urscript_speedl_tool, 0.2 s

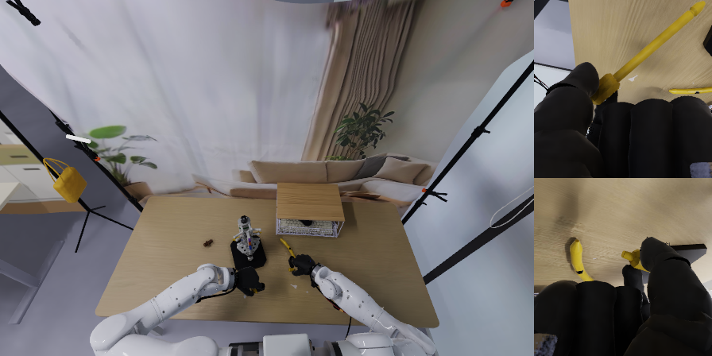R 142 1189 471, -71 69 -12, 11 -7 -99, 13, tips 6 -133 204, 13 -148 193, -20 -127 106, -7 -125 94, 13 -116 90. L -32 1102 335, 29 85 -45, 76 8 65, 12, tips -9 142 203, 6 156 194, -19 130 105, -5 128 94, 12 123 87. Camera 1270, 1 74 67, 100 -1 0

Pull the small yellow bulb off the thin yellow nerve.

speedl(in_tool([0.070, -0.019, 0.013, 0.16, 0.46, 0.03]), a=5) # right
rq_move(255) # right
set_thumb([0.000, 0.000, 0.000]) # right
set_index([0.000, 0.000, 0.000]) # right
set_middle([0.000, 0.000, 0.000]) # right
set_ring([0.000, 0.000, 0.000]) # right
set_little([0.000, 0.000, 0.000]) # right
speedl(in_tool([0.044, -0.018, 0.047, -0.05, 0.29, 0.40]), a=5) # left
rq_move(246) # left
set_thumb([0.000, 0.000, 0.000]) # left
set_index([0.000, 0.000, 0.000]) # left
set_middle([0.000, 0.000, 0.000]) # left
set_ring([0.000, 0.000, 0.000]) # left
set_little([0.000, 0.000, 0.000]) # left
